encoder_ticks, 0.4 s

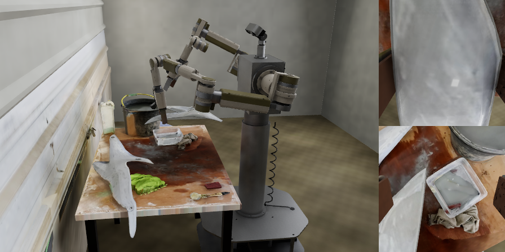R joints 26 72 -104 -91 -103 -71, 475 -176 367, 43 -22 -88, -43 -90 1, 84. L joints -11 91 -58 -107 98 -66, 517 64 251, -14 -3 -99, 10 -99 2, 67. Camera 565 1775 835, -10 -93 -34, -99 11 0
2348,2869,861,1018,881,1240,84,1927,3079,1387,829,3163,1299,67

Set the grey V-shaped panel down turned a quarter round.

2384,2800,866,1073,906,1143,84,1927,3079,1387,829,3163,1299,26
